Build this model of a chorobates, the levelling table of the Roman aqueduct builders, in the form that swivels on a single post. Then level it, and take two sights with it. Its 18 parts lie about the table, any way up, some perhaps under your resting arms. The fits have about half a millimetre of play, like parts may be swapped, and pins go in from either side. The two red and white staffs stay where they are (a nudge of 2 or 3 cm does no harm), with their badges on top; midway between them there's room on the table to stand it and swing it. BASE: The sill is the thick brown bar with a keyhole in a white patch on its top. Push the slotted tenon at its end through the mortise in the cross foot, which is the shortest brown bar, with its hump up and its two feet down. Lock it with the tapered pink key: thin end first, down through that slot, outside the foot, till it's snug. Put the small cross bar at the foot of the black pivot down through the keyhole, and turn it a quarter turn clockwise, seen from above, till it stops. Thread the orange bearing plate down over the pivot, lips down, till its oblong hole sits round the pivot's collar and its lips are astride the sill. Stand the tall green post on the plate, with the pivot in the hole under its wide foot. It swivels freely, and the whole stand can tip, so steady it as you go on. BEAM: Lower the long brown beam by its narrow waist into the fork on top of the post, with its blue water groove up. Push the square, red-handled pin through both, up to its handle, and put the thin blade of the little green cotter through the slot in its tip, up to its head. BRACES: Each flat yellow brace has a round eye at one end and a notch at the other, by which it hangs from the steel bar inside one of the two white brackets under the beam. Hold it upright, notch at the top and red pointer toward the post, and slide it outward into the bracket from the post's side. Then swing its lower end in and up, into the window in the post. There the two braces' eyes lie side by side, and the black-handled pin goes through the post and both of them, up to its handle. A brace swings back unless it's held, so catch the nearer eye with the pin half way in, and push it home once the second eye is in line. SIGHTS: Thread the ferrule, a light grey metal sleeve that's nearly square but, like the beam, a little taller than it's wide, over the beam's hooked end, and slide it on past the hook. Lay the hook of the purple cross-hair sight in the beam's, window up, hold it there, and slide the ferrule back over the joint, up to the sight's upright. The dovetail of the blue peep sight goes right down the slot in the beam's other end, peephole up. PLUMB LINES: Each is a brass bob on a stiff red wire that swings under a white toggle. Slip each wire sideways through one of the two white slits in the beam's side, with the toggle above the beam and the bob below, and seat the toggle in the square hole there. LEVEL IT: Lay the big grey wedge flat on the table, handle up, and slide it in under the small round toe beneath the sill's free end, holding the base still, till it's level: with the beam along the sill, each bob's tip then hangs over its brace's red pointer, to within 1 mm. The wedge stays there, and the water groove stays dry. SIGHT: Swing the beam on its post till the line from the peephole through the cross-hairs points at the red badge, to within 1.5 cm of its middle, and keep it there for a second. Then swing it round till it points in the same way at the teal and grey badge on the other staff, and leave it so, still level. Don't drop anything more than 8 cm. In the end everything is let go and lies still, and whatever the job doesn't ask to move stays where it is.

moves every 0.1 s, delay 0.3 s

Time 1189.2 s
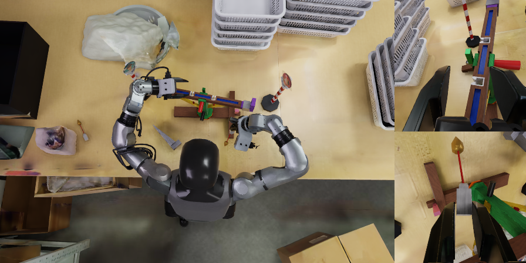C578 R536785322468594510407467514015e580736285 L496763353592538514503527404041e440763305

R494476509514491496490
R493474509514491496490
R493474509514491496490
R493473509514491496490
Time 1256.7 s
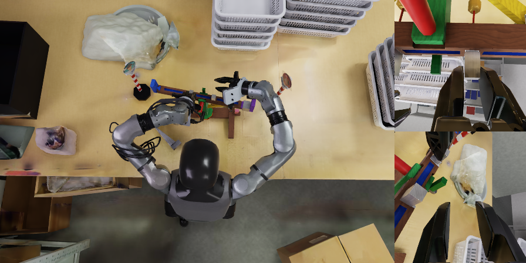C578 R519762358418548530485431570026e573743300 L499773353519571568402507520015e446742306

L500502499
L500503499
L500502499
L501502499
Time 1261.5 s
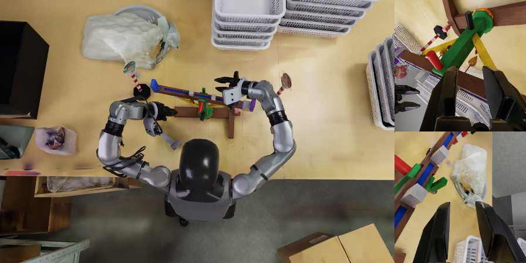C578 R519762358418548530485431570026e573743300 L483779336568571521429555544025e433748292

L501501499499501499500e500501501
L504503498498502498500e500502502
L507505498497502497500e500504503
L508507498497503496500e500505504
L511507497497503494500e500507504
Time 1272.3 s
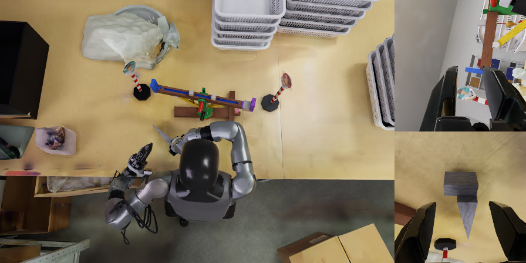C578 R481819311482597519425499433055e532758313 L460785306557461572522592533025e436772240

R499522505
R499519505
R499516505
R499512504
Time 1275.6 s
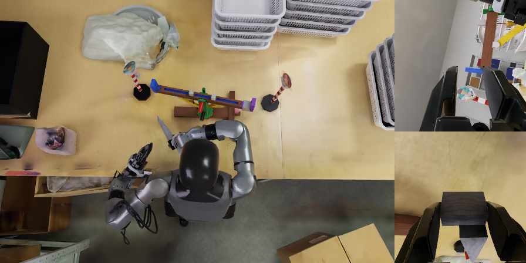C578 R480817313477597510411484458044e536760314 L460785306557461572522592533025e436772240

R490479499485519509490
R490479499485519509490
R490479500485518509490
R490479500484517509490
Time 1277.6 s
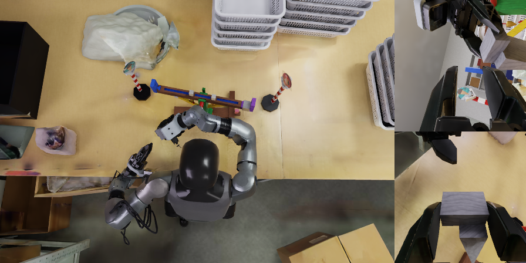C578 R468788317429566475447472580044e544766313 L460785306557461572522592533025e436772240

R495487503495504504490
R496488502496503504490
R496490501497502503490
R496491500499501503490
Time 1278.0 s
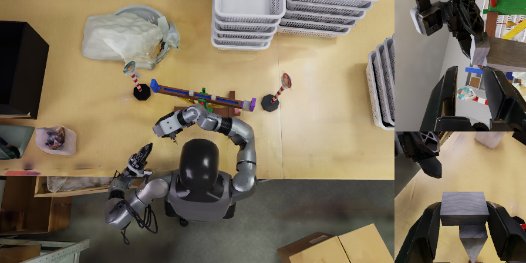C578 R466784319423559476456479587044e543767313 L460785306557461572522592533025e436772240

R497493500
R498493499
R498494499
R498494499
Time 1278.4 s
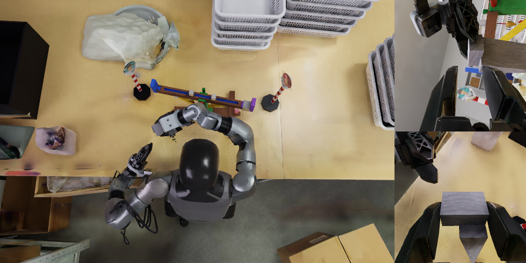C578 R466782319422557476459482590044e543767313 L460785306557461572522592533025e436772240

R498494499
R498494499
R498494499
R498494499
R498495498
R498497499
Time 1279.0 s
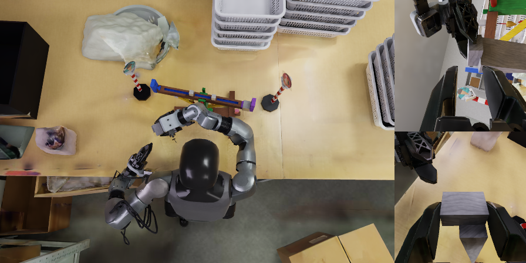C578 R466782320421557476460482590044e543767313 L460785306557461572522592533025e436772240

R499498499
hold
hold
hold
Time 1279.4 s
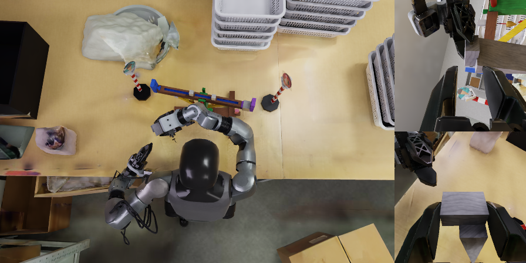C578 R465781319421556476460481589044e543766313 L460785306557461572522592533025e436772240

L504498506499500500513
L507497512499499500513
L512493519500499500507
L514491523
L513491520
L511492516
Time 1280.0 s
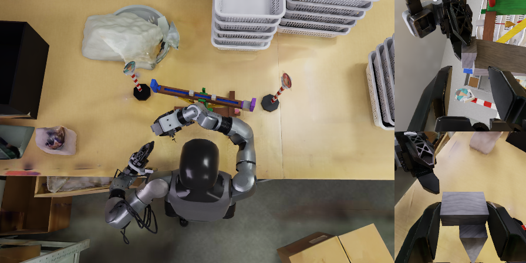C578 R465780319421556476459481589044e543766313 L462785308557462573521592532037e436773241

L509493512
L507494510
L505495507
L504496505
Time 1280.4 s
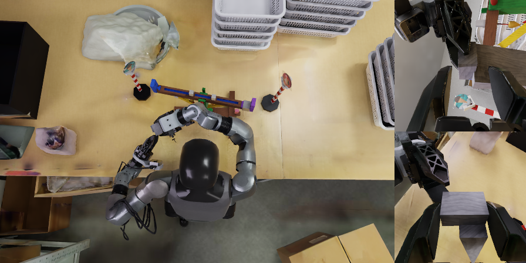C578 R465780319421556476459481589044e543766313 L466782315557462573520593532038e435776243

L502497502
L501497501
L501498501
L501498501
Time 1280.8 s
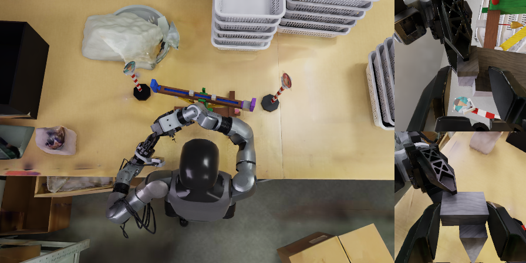C578 R465780319421556476459481589044e543766313 L468781317556462574520593532038e435777244

L501498500
L501498500
L501498500
L501498500
hold
L501498500
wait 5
L499500501499500500462
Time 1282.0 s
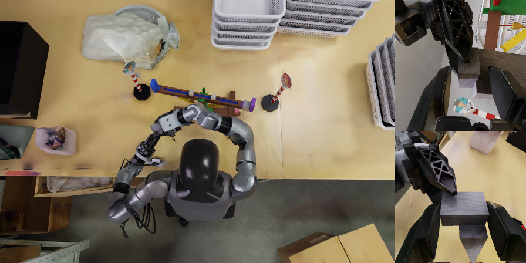C578 R465780319421556476459481589044e543766313 L468781317556462573521592532038e435777244

L500500500499500500462
L500500500499500500477
L500501500499500501481
L500502500499500501481
L500502501500500501481
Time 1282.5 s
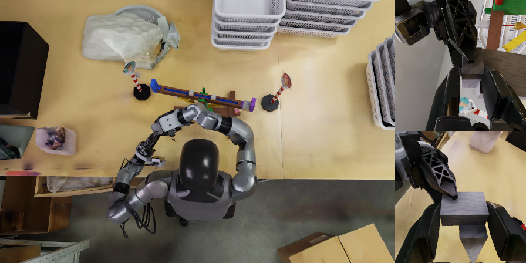C578 R465781319421556476460481590044e543766313 L468780317556461573522592532020e435777244

L500502501
L500502500
L500502500
L500502500
L500502500
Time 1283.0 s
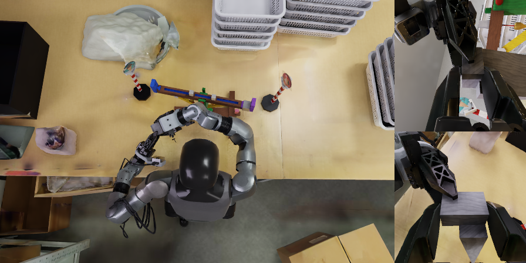C578 R465780320421556477460481589044e543766313 L468780317556461573522592532020e435777244

L500502500
L500502500
L500502500
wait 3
R500500500499500500516
R500500500499500500516
R500500500499501500514
R502503503 L500497499
R502503503 L500497499
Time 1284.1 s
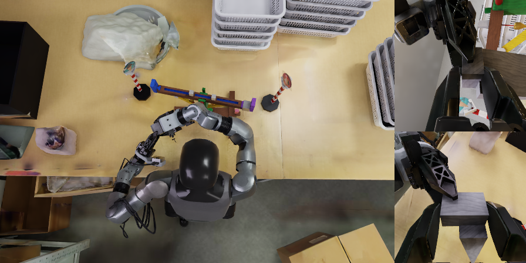C578 R465780319420555476459480589051e543766313 L468781317556462574521593532020e435777244

R502503503 L500498499
R502503504 L500498500
R502503504
R502503504
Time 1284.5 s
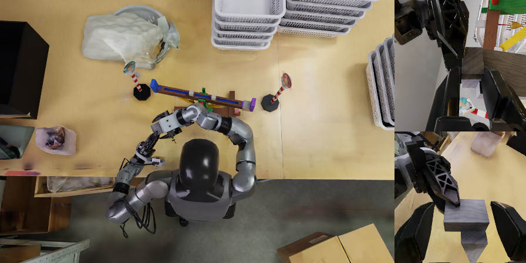C578 R465780318420555475458480589059e542766313 L468781318556463574520593531020e435777244

R502503503 L500498500
R502503503
R502503503
R502503503
R502503504
R501502503
R501501502
R501501502
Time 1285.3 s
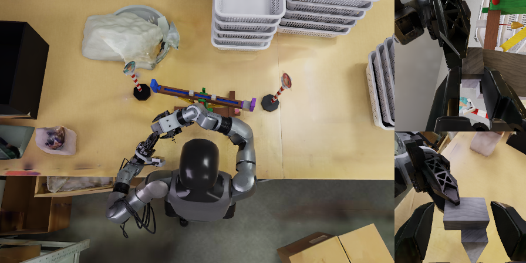C578 R465780319420555475459481589059e543766313 L468781317556462574521593532020e435777244

R501501502
R501501502
R501501502
R501501502
R501501502
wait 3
R506497502
R512492504
R522484506
R528478506
R525482502505496498500
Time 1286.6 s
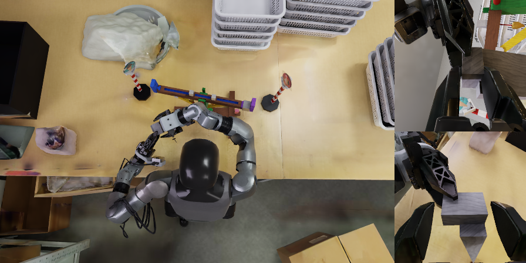C578 R466780320420556477461481590059e544766313 L468781317556462574521592532020e435777244

R517488496510493496500
R517496493516490493500 L500502502498499498490
R521503494519490489500 L499505505497498497490
R529513494523488485500 L498509510494496494490
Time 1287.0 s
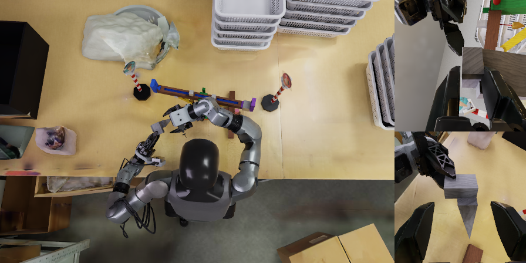C578 R475774323422558477459480589059e550762313 L468781317556462573521593532020e435777245

R533520493525486483500 L496513513492494493490
R538529493525485481500 L494517516489492490490
R541534494525485480500 L494519518487491488490
R545540495523483479500e527489486 L494520519485491486490
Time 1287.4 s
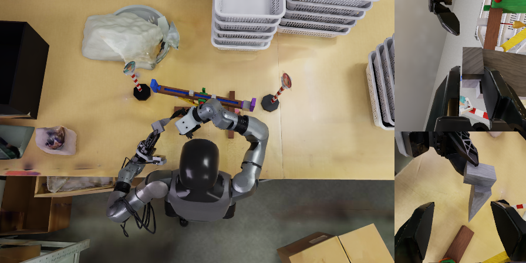C578 R484776321433572483445467577059e556757312 L468782320553461576525592530020e435779245

R548543496521483478500e527489484 L495521519484490484490
R550547496518481477500 L495519518483491483490
R551548500517481476500 L496517517483491482490
R553548506516481476500 L496515516484493482490
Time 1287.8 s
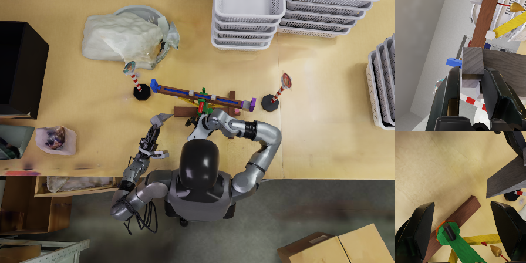C578 R500788319454589497425463555059e565755308 L466787326539466585535591520020e437783247

R554548510515481476500 L495514515484493482490
R550545515513482479500 L495513514484493481490
R545541518511484481500 L494513513485493481490
R536534519509488484500 L494512512485494481490
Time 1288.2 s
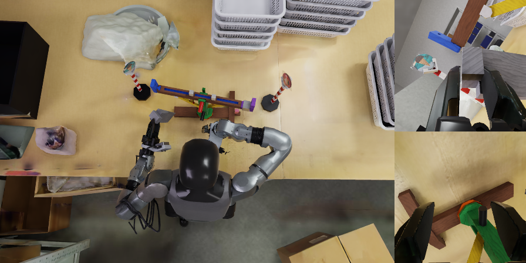C578 R518803320479597509408478531059e573754302 L463792333523476594553585509020e440788247

R529528517507491487500 L493513511485495481490
R522521515505494490500 L491512511486495480490
R516517512504495493500 L489512511487494480490
R512513508503496495500 L488512511487495480490
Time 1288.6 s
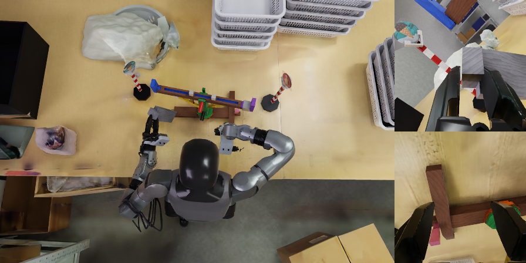C578 R532817326497598520401495511059e576757300 L460796337510490599570571500020e442791248

R510511506502497496500 L487514511486495480490
R506509504501498497500 L486515511486496480490
R505508503500498497500 L485516510486496480490
R503505501 L484517510485496481490
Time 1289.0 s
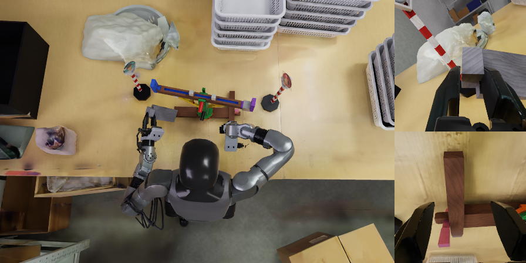C578 R538822330504597525400502506059e576758300 L456801341502506600585552495020e443794250

R502504500 L482520510484495481490
R500502499 L481523510484496482490
R500502499 L480525509484497482490
R500502499 L482525508484497484490
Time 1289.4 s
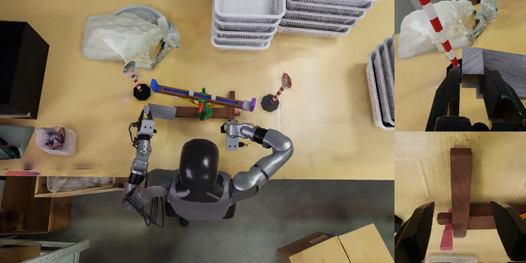C578 R540823332506596526400505504059e575759300 L450807345500523597596529494020e443796255

R500502499 L484523507485497486490
R500502499 L489521507488498490490
R500502499 L491519506492499493490
R500502499 L495517507496500497490
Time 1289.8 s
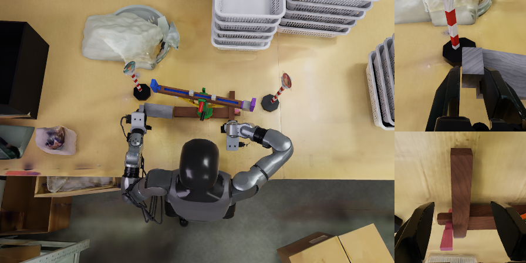C578 R540824332506596526400505504059e575759300 L444815348502541591600507495020e442797261

L498516507
L500511508
L499508507
L500505506
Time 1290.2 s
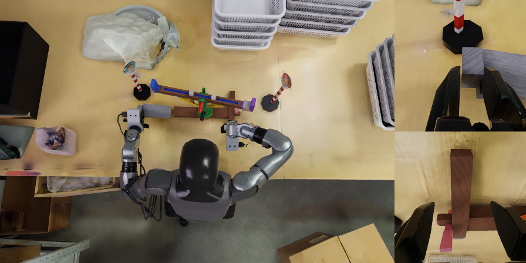C578 R539824331506596526400505504059e575759301 L442822350505550587600498496020e441797265

L500503505
L501500504
L500498503
L500497503
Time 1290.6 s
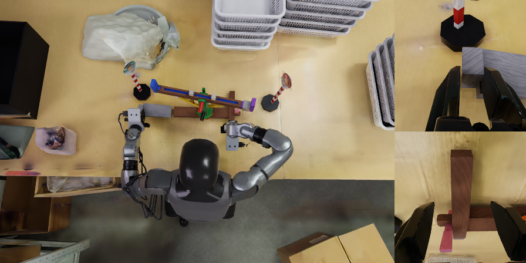C578 R540824331506596526400506504059e575759301 L442825351505550586600497496020e442798267

L500497503
L500497503
L500497503
L500497503
L500498502
hold
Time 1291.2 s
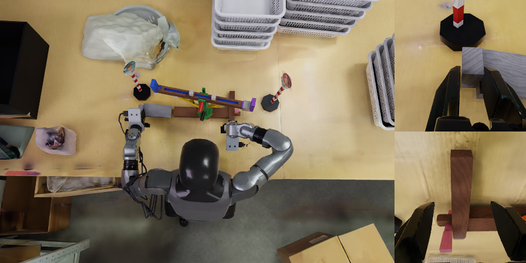C578 R539824331506596526400505504059e575759301 L442826352505550586600497496020e442798267

hold
hold
R501507502500500500493 L501502500
R502514503500500500493 L502503500
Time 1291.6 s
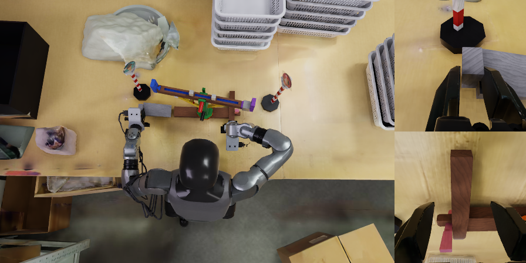C578 R539824331506596526400505504059e575759301 L442825352505549587600498496020e442798267

R503517504 L503504499
R503516505 L503505499500499501490
R502513505 L502505499
R502511504 L502506499
R502507503 L501505499
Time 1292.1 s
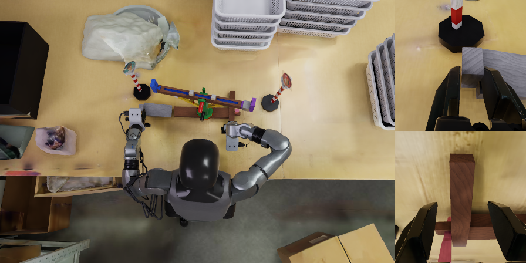C578 R540829332506597525400505504052e574761301 L443826352505549587600498495020e443799267

R502504502 L501505499
R501502501 L501504499
L502505499
L501504499
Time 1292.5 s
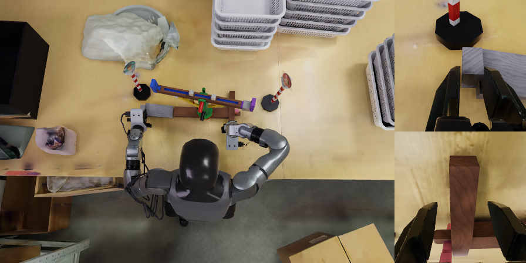C578 R540832333506596526400505504052e573763302 L443828352504549587600498496020e443799267

L500502499
hold
hold
hold
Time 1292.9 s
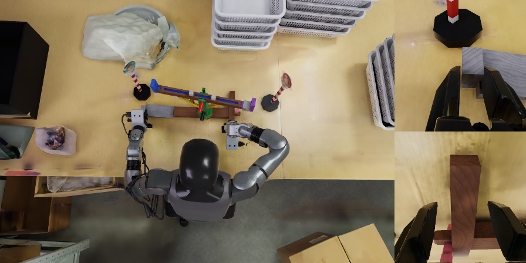C578 R540832333506596526400505504052e573763302 L444829352504549587600499496020e444800267

R500500499500500501495
R500500499500500501495
R500499500500500500494
R501499501500500500494
R501499501500500500494
R500499501500500500494
